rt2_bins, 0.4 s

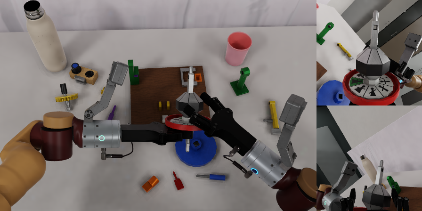R 525 -60 177, 70 70 15, 67 -56 -48, 68. L 488 -35 120, 3 -98 -17, -67 -15 73, 20. Camera 172 42 774, 51 -3 -86, -6 -100 0

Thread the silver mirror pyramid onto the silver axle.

0 133 121 141 129 129 127 6 129 132 130 142 90 121 255
